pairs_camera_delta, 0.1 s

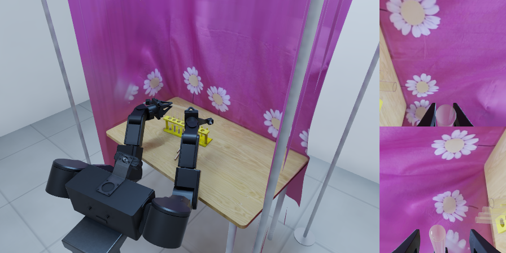R 6 -73 1391, -3 -56 83, -1 83 56, 44. L -103 -116 1444, 85 -30 43, -1 -83 -56, 15. Base. Camera 958, 0 -83 -56

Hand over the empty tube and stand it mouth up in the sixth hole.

R: position x=+0 y=+17 z=-20 rotation rx=+0.0 ry=-1.6 rz=+1.1 grip=+1 | L: position x=+2 y=+3 z=+1 rotation rx=+0.6 ry=-1.3 rz=+1.8 grip=-15 | base forward=+0 left=+0 turn_left=+0.0
